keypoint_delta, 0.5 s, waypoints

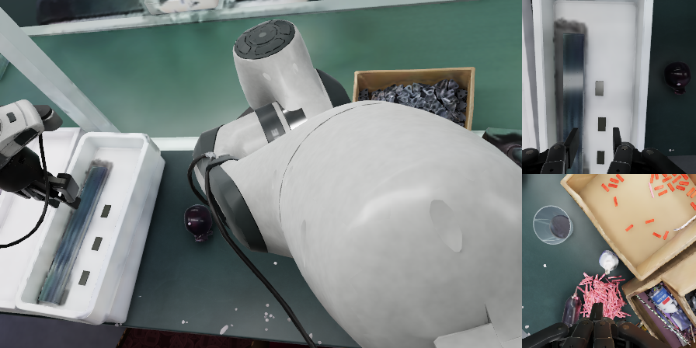R -85 706 357, 0 100 -2, 72 1 69, 1. L -528 647 355, 0 100 0, 98 0 -18, 40. Camera 866, -22 85 48, 97 25 0

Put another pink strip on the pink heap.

R522558450502501508496501502 L500500500496500501505500499
